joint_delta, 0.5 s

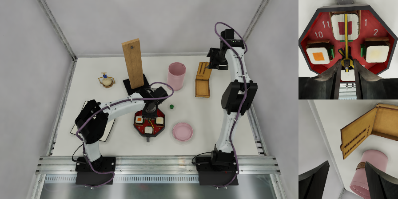R joints -6 128 128 -66 0 92, 528 -316 181, 41 -5 -91, -90 12 -41, 61. L joints -52 106 79 -52 -13 -44, 232 28 84, 27 -1 -96, -12 -99 -2, 21. Camera -160 2 970, 49 3 -87, 0 -100 -3

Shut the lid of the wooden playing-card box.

R499529486543496489501 L500500500500500502479
